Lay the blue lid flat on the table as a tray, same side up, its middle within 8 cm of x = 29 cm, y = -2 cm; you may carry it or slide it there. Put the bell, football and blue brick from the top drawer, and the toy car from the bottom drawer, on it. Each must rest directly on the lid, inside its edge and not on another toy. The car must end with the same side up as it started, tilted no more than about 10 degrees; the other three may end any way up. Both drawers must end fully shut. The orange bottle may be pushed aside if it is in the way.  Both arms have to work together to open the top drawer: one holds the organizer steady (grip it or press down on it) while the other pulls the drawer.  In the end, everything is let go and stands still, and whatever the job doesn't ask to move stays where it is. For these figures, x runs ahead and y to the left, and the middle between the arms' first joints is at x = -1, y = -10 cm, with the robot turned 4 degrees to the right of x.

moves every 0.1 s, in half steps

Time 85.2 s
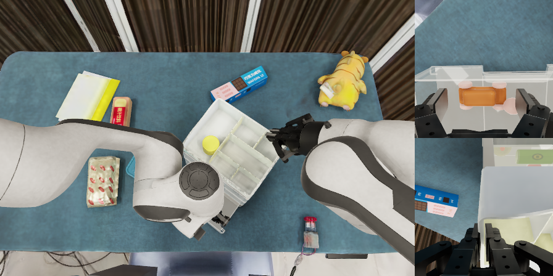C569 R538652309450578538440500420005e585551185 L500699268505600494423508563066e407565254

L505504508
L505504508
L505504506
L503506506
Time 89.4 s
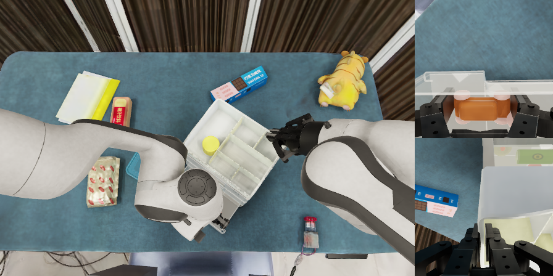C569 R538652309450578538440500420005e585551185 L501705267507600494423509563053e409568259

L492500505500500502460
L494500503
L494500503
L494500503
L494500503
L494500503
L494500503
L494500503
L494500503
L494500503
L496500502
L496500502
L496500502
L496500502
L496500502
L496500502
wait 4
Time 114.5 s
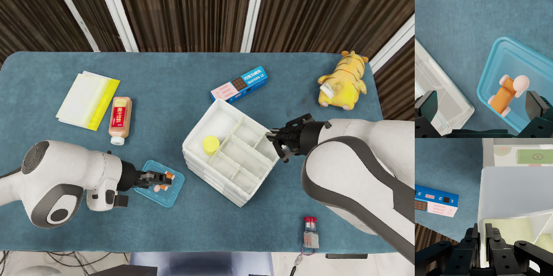C569 R538652309450578538440500420005e585551185 L465690286557582501418557502085e356592209

L498490478
L500498480
L502498484
L504498483
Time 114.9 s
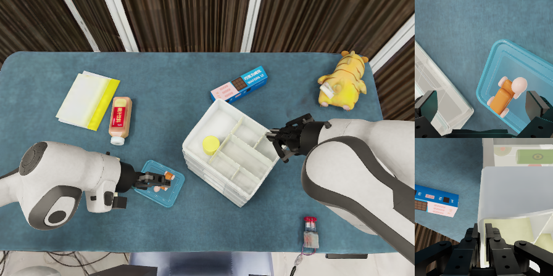C569 R538652309450578538440500420005e585551185 L465690284557582500418557502085e357592207

L503496486
L501496490
L498498496
hold
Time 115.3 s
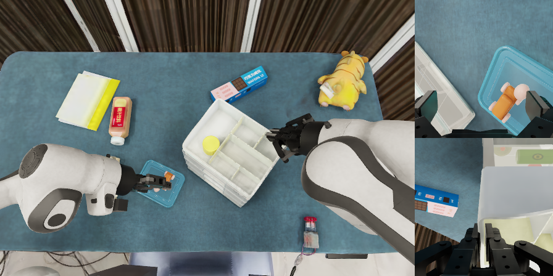C569 R538652309450578538440500420005e585551185 L465689283557582500418557500085e357592205

hold
hold
hold
hold
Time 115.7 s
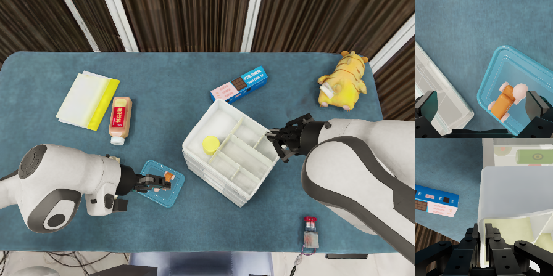C569 R538652309450578538440500420005e585551185 L465689283556583500417556500085e357591205

L522484498513508505500
L546464493523514512500
L563452491534520517500
L569450489538522518500e534440535
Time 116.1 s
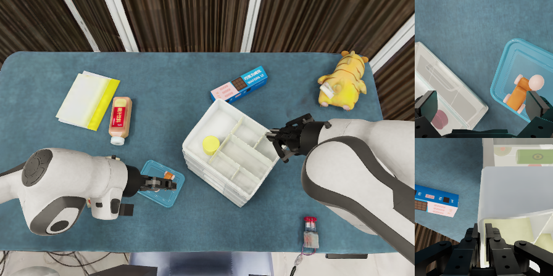C569 R538652309450578538440500420005e585551185 L469685283553584505416553509085e357590205

L563460487540524522500e540430540
L555472488541526524500
L551478491541526526500
L551484491539528528500
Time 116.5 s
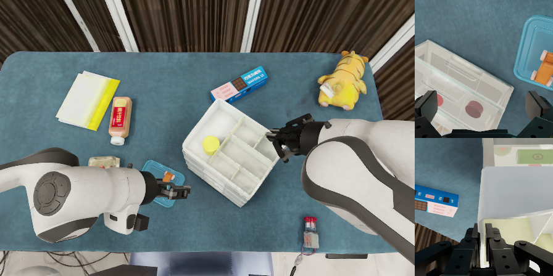C569 R538652309450578538440500420005e585551185 L479676282546586521413539531085e361584209

L553488488539528528500
L557490486539528528500
L559492486537528526500
L557494484533526525500
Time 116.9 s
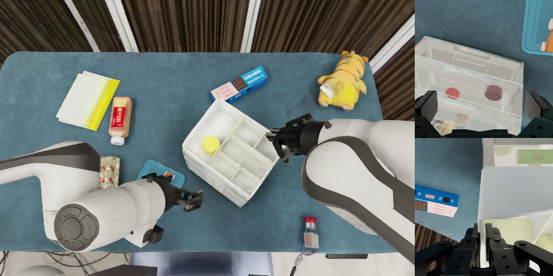C569 R538652309450578538440500420005e585551185 L487671281539585535414520547085e367576215

L549500485526524521500
L541504490520518518500
L534506494514514517500
L530506497509512513500
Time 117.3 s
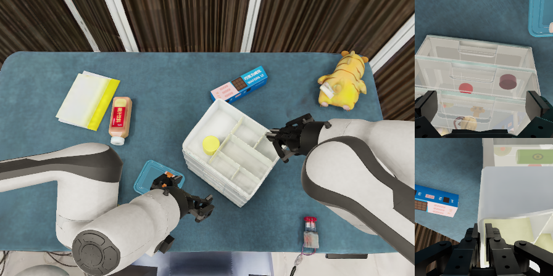C569 R538652309450578538440500420005e585551185 L492669280537583542417510554085e371572219

L528506497509512513500
L526508495507510511500
L525510493507510511500
L525510493507510511500e559452522
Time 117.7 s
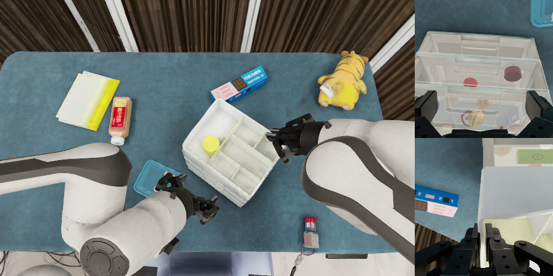C569 R538652309450578538440500420005e585551185 L495668280536582545418505557085e373570221

L521512494505508512500e558452518
L515516494503508510500
L512518495501506510500
L511518493499506508500
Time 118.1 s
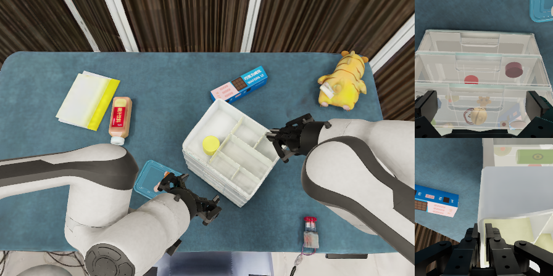C569 R538652309450578538440500420005e585551185 L496667280535581547418502558085e376568222

L511518493499506506500
L511516493499506506500
L511516493499506506500
L506514495499504506500
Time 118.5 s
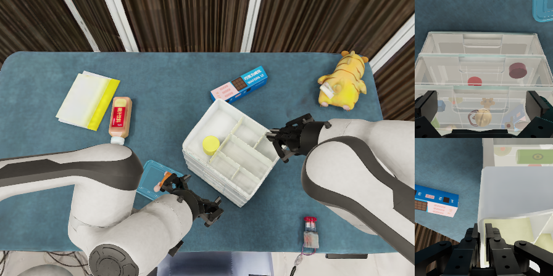C569 R538652309450578538440500420005e585551185 L497668279535582546420501560085e378566223

L502512498
L498508500
L496504500
hold
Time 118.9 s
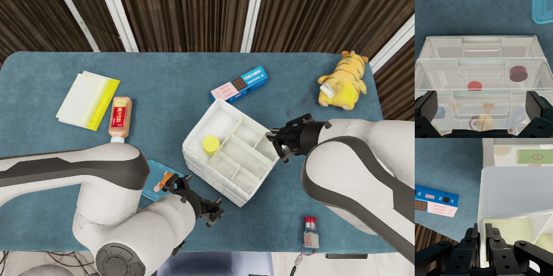C569 R538652309450578538440500420005e585551185 L497670279533582546420499560085e382563224

L498496498
L500496496
L500496496
L500496496
L500496496
L500496496
L500496498
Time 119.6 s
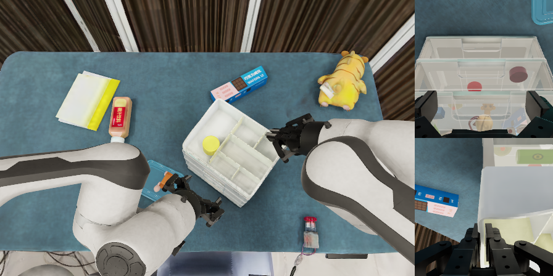C569 R538652309450578538440500420005e585551185 L497670279533583546420499560085e382563224

L498496498
L502502504500500498460
L507508509500500498460
L512514515500500498460
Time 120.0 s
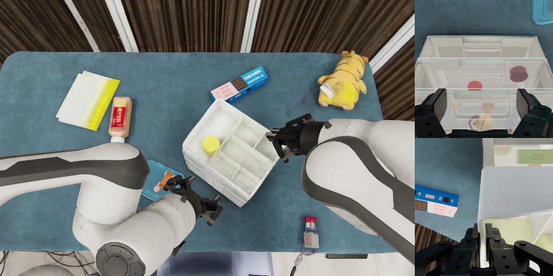C569 R538652309450578538440500420005e585551185 L498670279533583545420500559060e382564224

L516520520500500498473
L519524524500502500488
L521528526e559474546
L514524523e558472534
